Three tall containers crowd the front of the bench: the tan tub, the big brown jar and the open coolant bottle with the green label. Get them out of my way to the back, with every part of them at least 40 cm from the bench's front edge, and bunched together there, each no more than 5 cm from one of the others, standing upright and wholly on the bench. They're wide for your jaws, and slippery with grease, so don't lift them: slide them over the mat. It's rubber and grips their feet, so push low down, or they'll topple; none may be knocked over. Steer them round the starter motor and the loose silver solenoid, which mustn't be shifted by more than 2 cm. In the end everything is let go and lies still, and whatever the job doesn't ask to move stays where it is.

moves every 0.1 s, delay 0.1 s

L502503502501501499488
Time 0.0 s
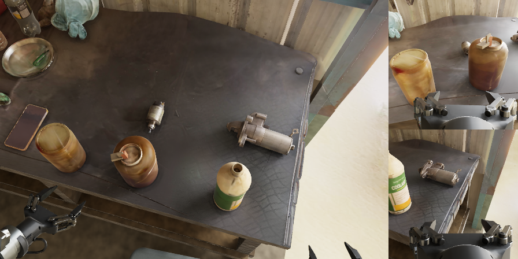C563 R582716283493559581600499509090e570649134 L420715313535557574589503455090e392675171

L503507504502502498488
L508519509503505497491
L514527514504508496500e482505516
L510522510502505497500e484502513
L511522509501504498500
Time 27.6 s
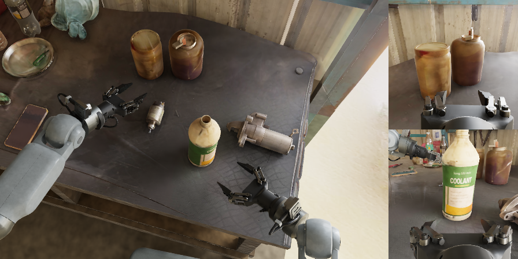C563 R524737336433535565570501571088e562712195 L455726403557534575580500440064e379688266

R519494487e514493487 L512496464502501499500
R513498492e512494491 L509495479
R511499493 L509498478
R512496492 L509499473
R515495490 L514501465
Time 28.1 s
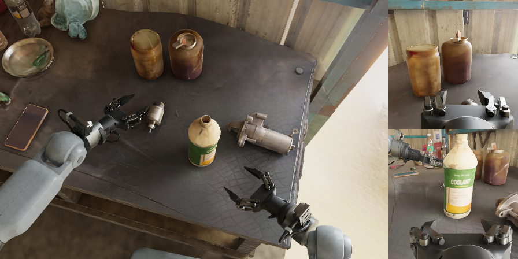C563 R529734331433535565570501571088e565710191 L459725390557532576580500440064e374688257

R510498494 L509499478e498503483
R509499495 L509501479e500504483
R509497494 L512503474501500499500
R512496493 L517507466
R508498496 L510503479
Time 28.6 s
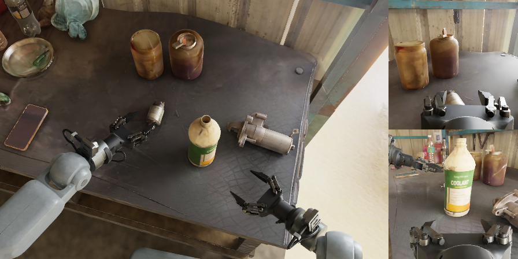C563 R533732328433535565570501571088e567708188 L465727376558531576580500439064e372688248

R507499496 L511505480
R507498495 L512508476
R509497495 L518513467
R507499497 L512507479
R506499498 L513508481
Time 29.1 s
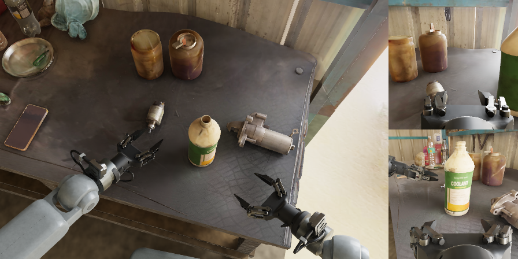C563 R535730325433535565570501571088e568707186 L471731364558531575579500439064e372689241

R506499497 L515511479
R507498496 L522517471499501500500
R506500497 L513510482
R505500498 L514509486499500500500e510510490
R505499498 L520513485499498501500e516515488
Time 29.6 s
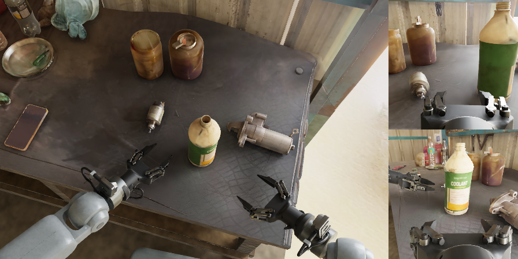C563 R537729324433535565570501571088e569707184 L477736354558531575579501439064e374692236

R506498498 L527518479
R505499498 L526516484499499500500
R504500499 L523515490499498500500
R504501499 L519513494
R504501499 L515510496499498500500
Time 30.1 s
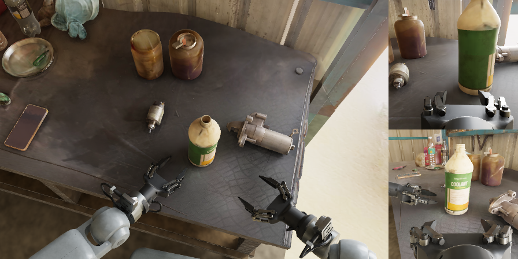C563 R538728323433535565570501571088e569706183 L489744346556533576581500441064e382699232

R503501500 L510509498
R503500500 L506505499
R503500500 L504504500
R502500500 L505503501500498501500
R501501500 L506505500e511507497
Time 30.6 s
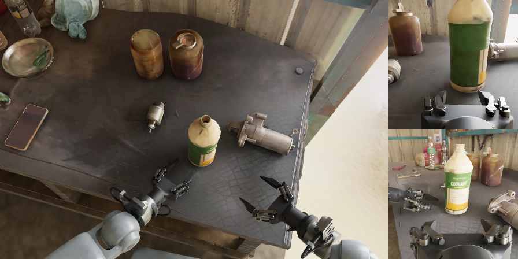C563 R538728322433535565570501571088e569706183 L494746345554533577582500443064e387702232

L506504500
L503505500
L503504501
L504504501500499500500
L503503501
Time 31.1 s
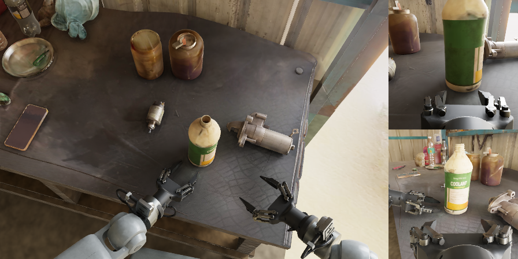C563 R538728322433535566570501571088e569706183 L497748345553534578582500443064e390704231

L501502500
hold
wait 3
L501501504
L503501507
L506500510
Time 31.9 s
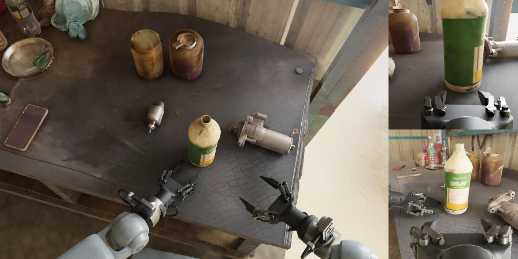C563 R539728322433535566570501571088e569706183 L498749346553533578583500444064e392705232

L508500512
L508500511
L507501509
L504501508
L501500509
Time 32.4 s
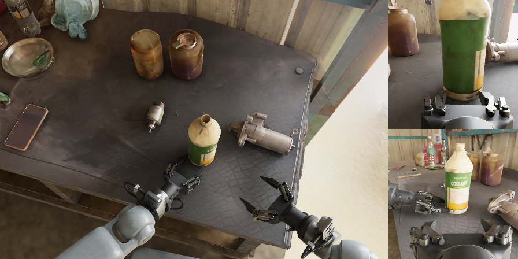C563 R539728322433535566570501571088e569706183 L502748351553533578583500444064e396707236

L499499510
L499499511500499500500
L498499512
L498499512
L498499513
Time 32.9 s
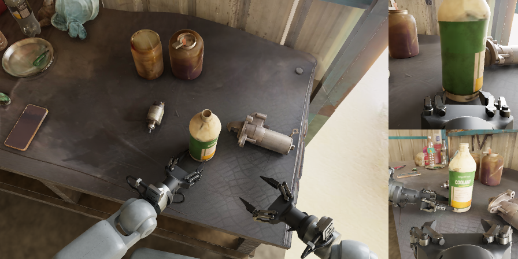C563 R539728322433535566570501571088e569706183 L502748355553533578583500444064e398708239

L498499514e508503505
L497500515e508503506
L497500516
L497500518
L497499518
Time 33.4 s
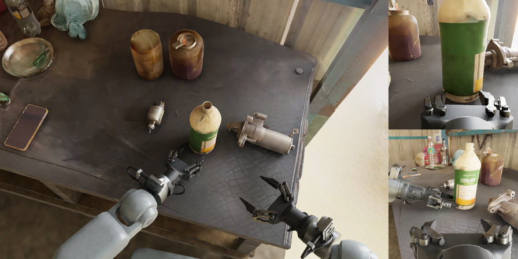C563 R539728322433535566570501571088e569706183 L503747362553533578583500444064e400709242

L496499519
L497499520
L497500520500501501500
L497500520
L497500520499501500500
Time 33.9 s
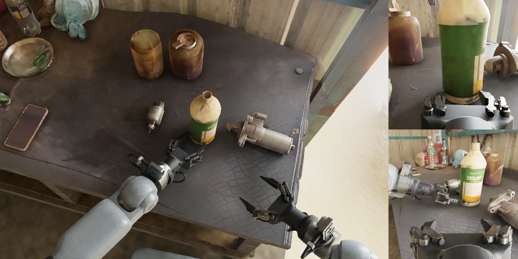C563 R539728322433535566570501571088e569706183 L503747371554533578582500443064e403709249

L498500520
L498499520500501500500
L499500520
L499500520500501500500
L501500519500502500500
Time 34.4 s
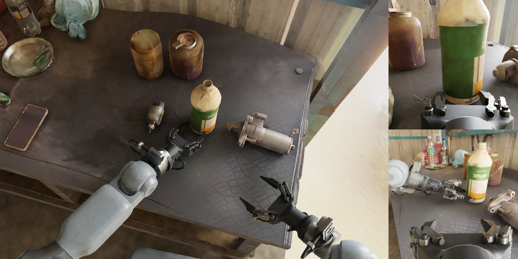C563 R539728322433535566570501571088e569706183 L503746380556534576581500441065e405708256

L501500519
L502501518500501501500
L502500518
L502500518500501500500
L503500518
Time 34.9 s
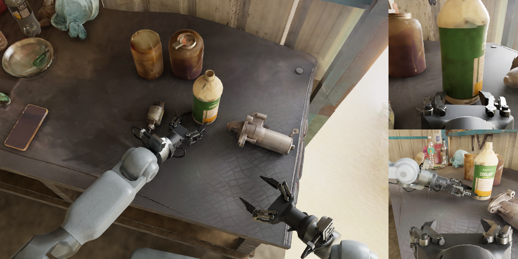C563 R539728322433535566570501571088e569706183 L505745389557534575579501439065e409706264

L503501518499501500500
L504500518
L503500518e513498513
L503500518
L502500518
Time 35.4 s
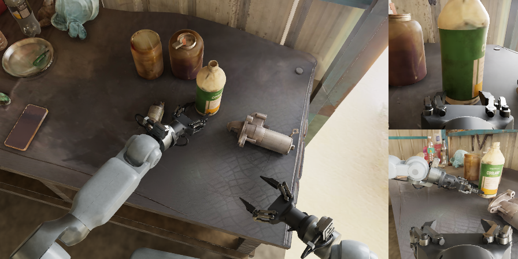C563 R539728322433535566570501571088e569706183 L507745398559534574578500438065e414705271

L502500519
L502501519
L503501518
L503501517
L503501517500498501500
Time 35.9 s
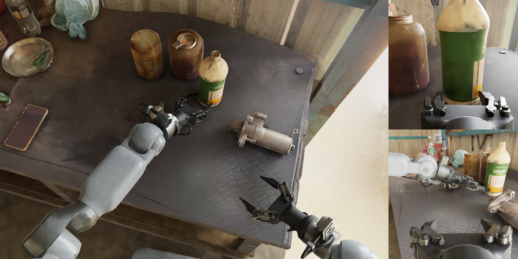C563 R539728322433535566570501571088e569706183 L509744407558534574578500438065e420702278

L502501518
L501501511
L500502509
L501501509499499500500e502492511
L501500510e501491512
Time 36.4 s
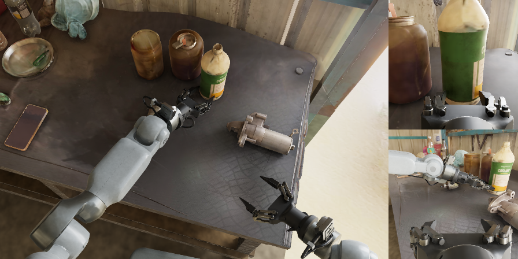C563 R539728322433535566570501571088e569706183 L511744413557534575580500439065e425700283

L500501508
L499502507
L500502506
L500501506500499500500
L500500506
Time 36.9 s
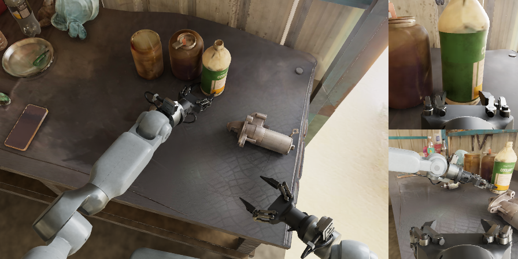C563 R539728322433535566570501571088e569706183 L512744417556534575580500440065e426697287

L500501506
L499501504e498495506
Le496496504
hold
hold
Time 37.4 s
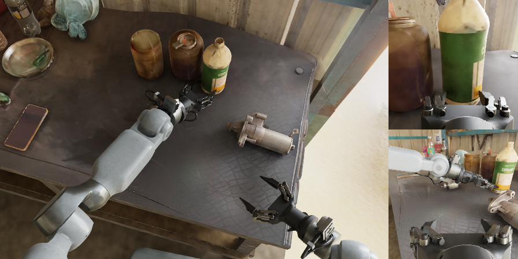C563 R539728322433535566570501571088e569706183 L512744419556534575580500440065e427695289

hold
L498497496499499500525
L497493492499498501525
L494483483499498501518
L491476475
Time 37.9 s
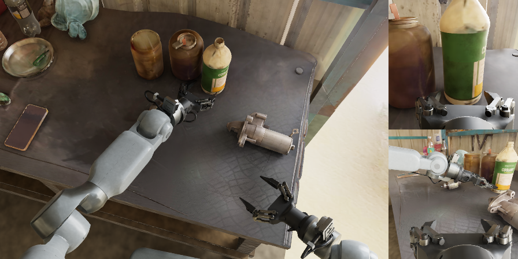C563 R539728322433535566570501571088e569706183 L510743417554537576582500442087e424696287

L485472471
L482472469501502499500
L487480478
L494488489502501499500
L499495493
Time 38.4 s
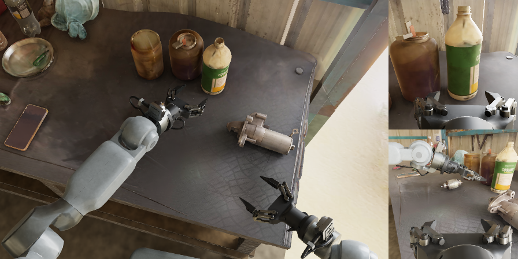C563 R539728322433535566570501571088e569706183 L502733405554536576581501442089e410700278

L496498495
L495497496501500499500
L496496496
L496498496
L499498498
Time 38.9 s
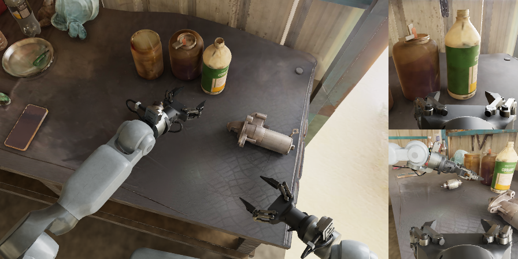C563 R539728322433535566570501571088e569706183 L501732403555535576581501441089e407700276

hold
hold
hold
hold
hold
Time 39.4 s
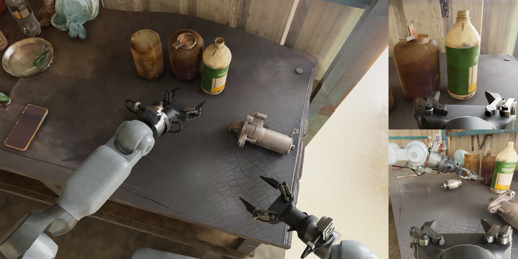C563 R539728322433535566570501571088e569706183 L500732403555535576581501441089e407700275

hold
hold
hold
hold
hold
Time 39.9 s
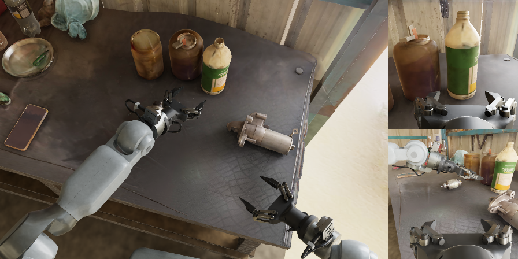C563 R539728322433535566570501571088e569706183 L500732403555535576581500441089e407700275

hold
hold
hold
hold
hold
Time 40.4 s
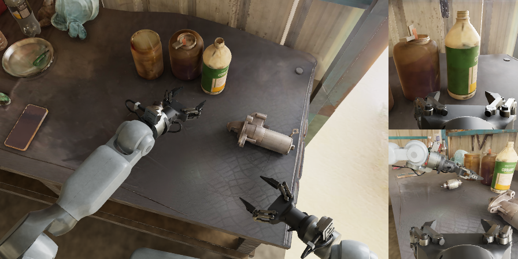C563 R539728322433535566570501571088e569706183 L500732403555535576581500441089e407700275

done
